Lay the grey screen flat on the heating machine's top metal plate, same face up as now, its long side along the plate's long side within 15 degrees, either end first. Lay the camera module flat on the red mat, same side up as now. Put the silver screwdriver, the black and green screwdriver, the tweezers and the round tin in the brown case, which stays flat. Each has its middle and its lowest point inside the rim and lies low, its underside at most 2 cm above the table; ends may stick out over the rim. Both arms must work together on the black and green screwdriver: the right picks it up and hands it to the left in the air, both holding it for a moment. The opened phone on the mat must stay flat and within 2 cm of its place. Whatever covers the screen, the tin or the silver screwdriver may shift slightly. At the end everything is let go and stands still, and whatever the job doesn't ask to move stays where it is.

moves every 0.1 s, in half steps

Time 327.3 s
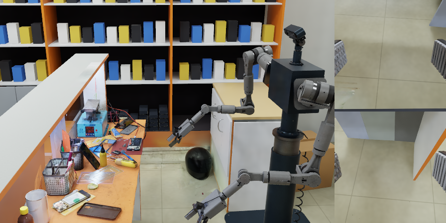C520 R500756802428568490488501599082e634701820 L521756591427568494490498599082e655700600 E500532

R514488503502512500500 L505488515496510496500 B500500501
R529474507502524502500 L508474525491520493500
R538466504502530504500 L507464533489526493500
R541462508504534504500e545498416 L510462537487528491500e481482428
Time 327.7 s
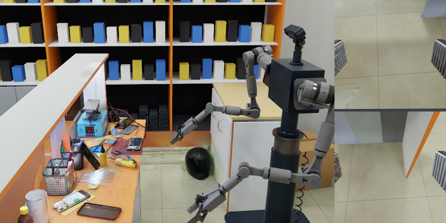C520 R506750804426567506507499600082e640702805 L523750598430571501506503600082e654699594 E500532

R544464506502536502500e538492421 L510460537487530491500e473478425
R542464504504532502500 L508460535485530490500
R544464502504534504500 L509458533485528490500
R544464506504534504500e507500507 L508458537487530491500
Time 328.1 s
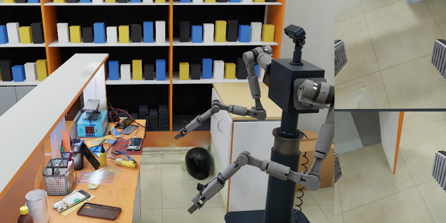C520 R516742806430565528535497594082e645700793 L526742607438578509529512595082e647695583 E500532

R540462504504532502500e495500512 L506458537489530491500
R536460504504530502500 L506458537487528491500
R538462504504530502500 L506458537487528491500
R540462504504532504500e474500501 L506456539487530491500
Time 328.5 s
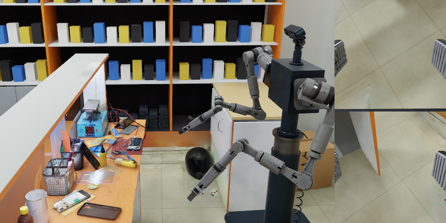C520 R525734809439563548558494581082e642700792 L529734617447584515550516585082e636691577 E500532

R540464500504532504500e466500503 L504456537487530491500
R536462504506532503500 L504456539487530491500
R536462504504532502500 L504456539487528493500
R538462502502532502500e455496491 L504456539489528493500
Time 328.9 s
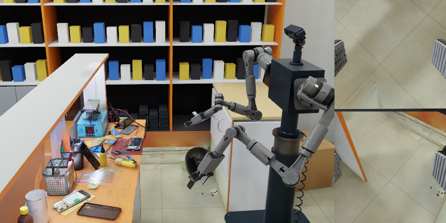C520 R534726812453560565578493562082e635699789 L532726626458589518569519569082e622685576 E500532

R538462504504532502500e450496495 L506456541489530491500
R534462505506532505500 L504454539487530491500
R536464504504532504500 L504458541487530493500
R538464504504532502500e451490489 L504464541487530493500
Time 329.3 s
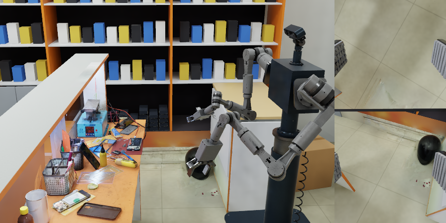C520 R544717813471556577592494539082e625697785 L534717635469593518585519549082e608678579 E500532

R528472505504524502500e453494503 L503478528491522493500
R516480504502516502500 L498488516494516495500
R518482504502514500500 L499494510494514495500
R520484504502516500500e462496516 L501496508492514495500
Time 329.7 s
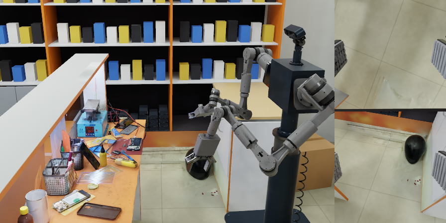C520 R549712814483555582597494524082e618696784 L535715639476595517591517537082e600674583 E500532

R522490502502522502500e448492521 L503496514491520493494
R517486508506528503500 L504498521489524493494
R510492503502518500500 L501496514492516495495
R508498501502516500500e460490516 L501498514494516495500
